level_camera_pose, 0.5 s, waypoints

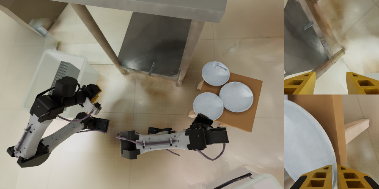R 187 785 61, 27 82 50, -40 57 -72, 3. L -315 691 180, 45 82 36, -62 58 -53, 36. Camera 1126, -13 96 23, 99 14 0
R547696265527582550460557428003 L421673295545582536438558447036

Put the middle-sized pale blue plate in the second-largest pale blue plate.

R581682276529581552461559429000
